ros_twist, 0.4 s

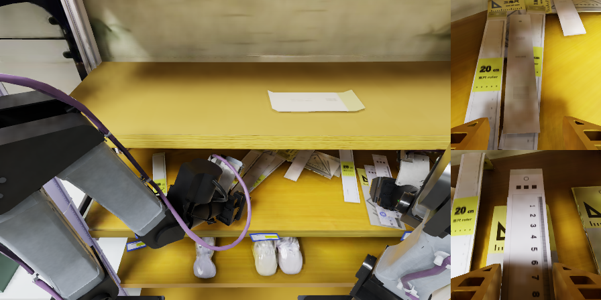R 265 -379 44, 82 -17 -54, -22 -97 -3, 34. L 253 -9 44, 70 -52 -49, -58 -81 2, 51. Camera -155 6 526, 76 1 -65, 0 -100 -1

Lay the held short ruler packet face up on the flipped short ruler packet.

right_twist: {linear: {x: 0.000, y: 0.000, z: -0.027}, angular: {x: 0.01, y: 0.08, z: -0.01}}
right_gripper: {position: 0.024}
left_twist: {linear: {x: 0.001, y: 0.001, z: -0.002}, angular: {x: 0.00, y: 0.01, z: 0.00}}
left_gripper: {position: 0.050}
